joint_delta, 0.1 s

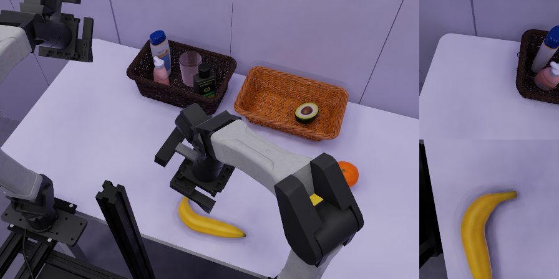R joints 56 91 66 -55 -7 -27, 156 -73 134, 1 22 -98, 99 -12 -2, 67. L joints 9 76 72 -41 0 0, 341 359 255, 69 12 -72, 17 -99 0, 72. Camera -271 -223 982, 55 21 -81, 35 -94 -1

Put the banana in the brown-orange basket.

R568505451550513512499 L500500500500500500502
